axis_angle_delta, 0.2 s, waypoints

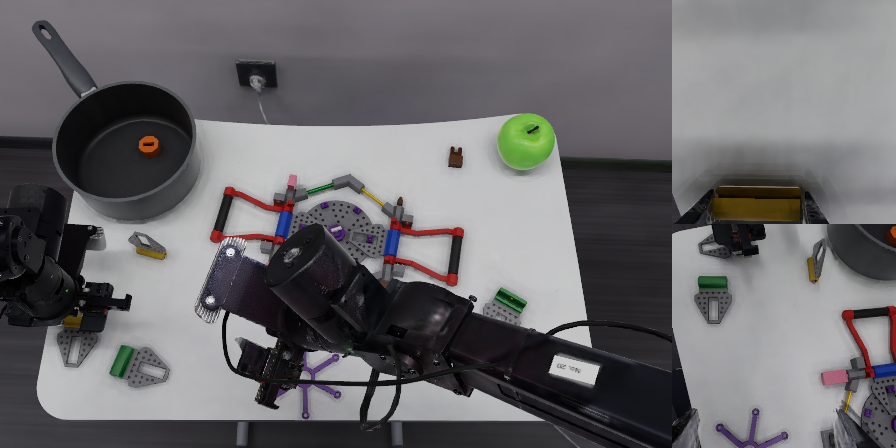R 221 56 195, 29 58 -76, 94 -33 11, 65. L 263 309 15, 0 0 -100, -7 -100 0, 40. Camera 19 -13 841, 42 -2 -91, 0 -100 2

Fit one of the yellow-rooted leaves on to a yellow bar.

right position: 0.0 0.0 0.0; gripper: 6.6
left position: -0.1 0.0 0.8; rotation: 0.92 0.20 0.33 0.1; gripper: 0.0
